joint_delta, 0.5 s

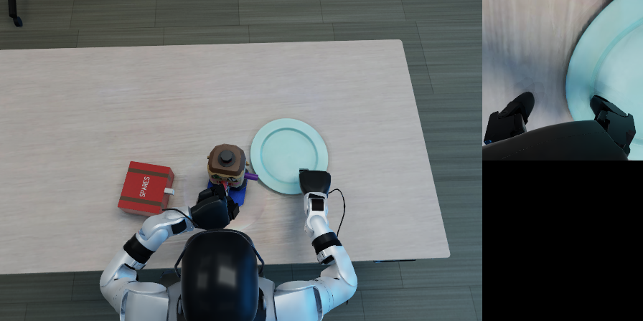R joints -21 -46 25 10 -45 24 8, 301 -231 22, -5 -2 -100, 98 19 -5, 69, tips -13 42 132, -17 122 131, -47 40 57. L joints -27 35 -28 -24 107 -33 21, 261 15 138, 73 -14 -67, -19 -98 0, 31, tips 3 65 123, 3 104 129, 45 46 56. Camera 28 -32 1064, 34 -1 -94, -1 -100 1

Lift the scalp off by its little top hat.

R504406465354535474611497t500500500i500501500 L431506438598496561533496t500499500
